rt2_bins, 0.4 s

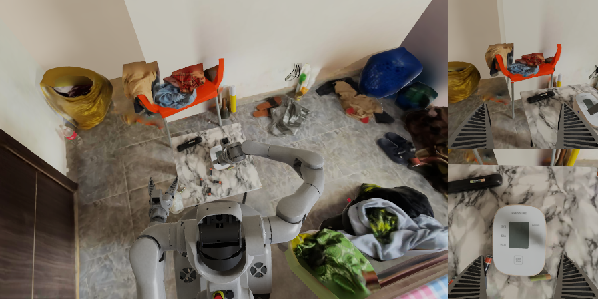R 504 -37 77, 35 16 -92, 30 -95 -5, 119. L 340 264 238, 93 1 -35, 0 -100 -1, 119. Camera -164 -7 1408, 48 -3 -87, -6 -100 -1

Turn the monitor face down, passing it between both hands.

0 130 134 125 121 128 119 2 128 128 128 128 128 128 3
